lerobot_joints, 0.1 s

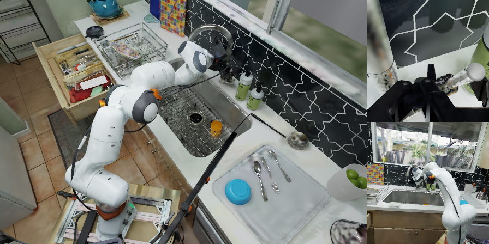R joints -15 42 -17 -74 -45 147 -104, 744 -478 386, 28 -76 -58, -94 -35 0, 44. Camera -243 -364 1238, 58 9 -81, 16 -99 0
{"j1.pos": -15.4, "j2.pos": 41.6, "j3.pos": -17.3, "j4.pos": -73.8, "j5.pos": -45.0, "j6.pos": 146.9, "j7.pos": -103.7, "grip.pos": 50}

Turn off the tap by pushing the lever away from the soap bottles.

{"j1.pos": -13.8, "j2.pos": 39.7, "j3.pos": -18.5, "j4.pos": -77.0, "j5.pos": -47.0, "j6.pos": 147.6, "j7.pos": -101.7, "grip.pos": 50}
